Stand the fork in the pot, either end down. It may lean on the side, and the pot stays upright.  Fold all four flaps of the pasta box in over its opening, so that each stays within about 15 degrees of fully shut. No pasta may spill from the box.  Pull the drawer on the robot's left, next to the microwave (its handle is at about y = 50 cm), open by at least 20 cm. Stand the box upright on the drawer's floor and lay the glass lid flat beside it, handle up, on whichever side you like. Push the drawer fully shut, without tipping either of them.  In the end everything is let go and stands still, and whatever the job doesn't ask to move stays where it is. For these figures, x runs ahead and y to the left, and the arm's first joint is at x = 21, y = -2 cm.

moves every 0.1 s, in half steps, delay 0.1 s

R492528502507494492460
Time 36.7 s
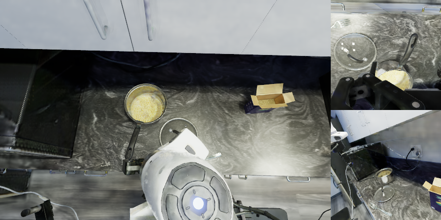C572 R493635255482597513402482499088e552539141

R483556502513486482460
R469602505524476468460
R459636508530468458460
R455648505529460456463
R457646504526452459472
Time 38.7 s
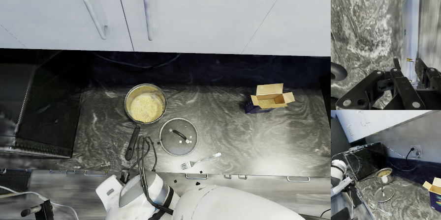C572 R460698242477592531489529405029e544553215

R349630472512470523500
R350636485531486518500
R355640494543496514500
R375622497544502511500
R394606498539504509500
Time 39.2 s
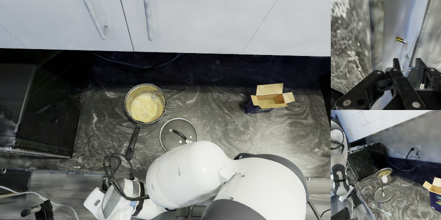C572 R436720238462583540501544410029e535580237

R431566506525504505500
R462534513513504504500
R484510522506504504500
R497496524504502503500
R501494520
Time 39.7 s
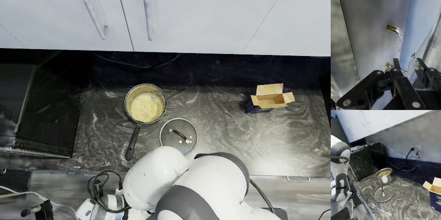C572 R426732235461577550499554416029e522595239

R500494513
R501496506
R500496504
R501496502
R500496500
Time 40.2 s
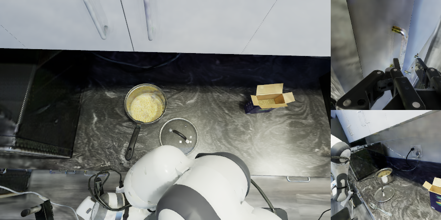C572 R426732238461576552498555417029e522595240

R500496500
R499496498
R499496498
R500498496
R500500496
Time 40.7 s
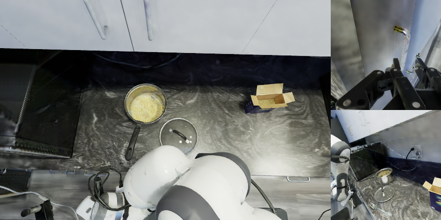C572 R425731239461576552498556417029e522595239

R502500495
R503500496
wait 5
R488520508
R477540516
R464560525
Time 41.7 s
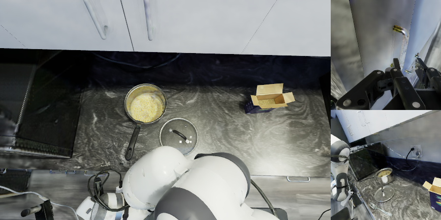C572 R426732238461576552499556417029e521595239

R451576527
R450580526
R454580524
R467564515
R477548507e485550501
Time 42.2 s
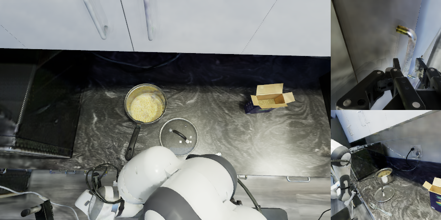C572 R420739244461575553498556417029e516601239

R485536501e489536501
R488526499
R490522498
R492522497
R494522496
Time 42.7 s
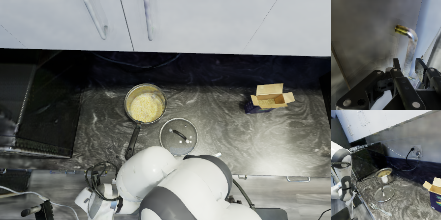C572 R419742245461576552497556417029e515604238

R496518497
R497512499
R498506501
hold
R500496500
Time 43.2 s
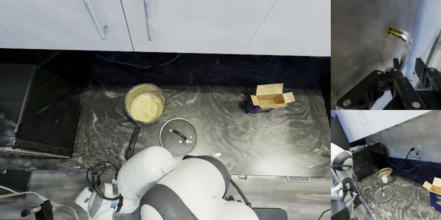C572 R418745244461576552498555417029e514607239

R500494500
R502494499
R502494499
R502494499
R502494499
R502494499
R502494499
R502494499
R503494501
R503496501
R504496500
R504496500
R504498500
R502498499500500500471
R500500500500500500471
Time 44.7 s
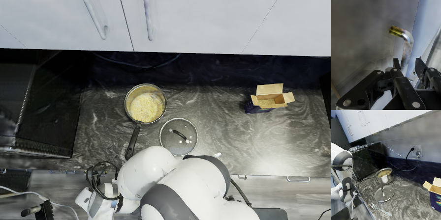C572 R418744244461576552498556417029e515607239

R499500498500500500474
R499502498500500500483
R498504470500500500489
R498504447500500500489
R497504411498500501489e462492479
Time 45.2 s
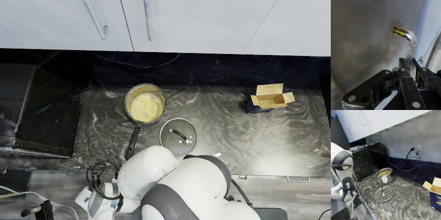C572 R418744245461576552498556417012e515606239

R498504377e450490472
R496504352
R496504335
R497504333496502500490
R496506335
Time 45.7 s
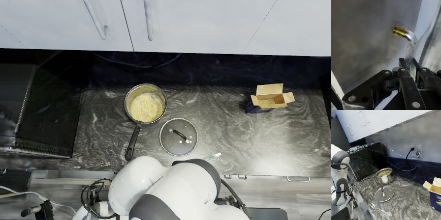C572 R417744227460576552499556417012e508605235

R497506342e433508453
R498506348495504498490e432514452
R498506352495504498490
R498506355496504500490
R499506370
